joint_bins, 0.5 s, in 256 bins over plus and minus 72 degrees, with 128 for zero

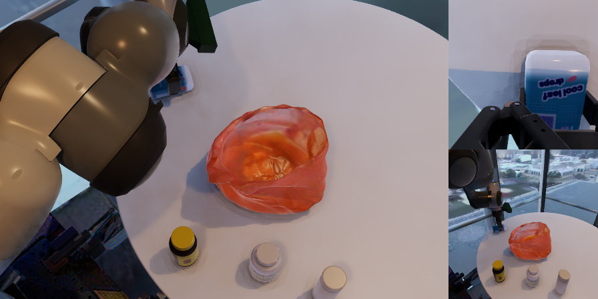R joints -19 45 42 -108 -43 136 -102, 585 219 19, 0 0 -100, -49 -87 -1, 60. Camera 160 -379 995, 34 34 -87, 71 -71 0

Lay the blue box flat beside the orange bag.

118 118 137 128 138 118 126 56
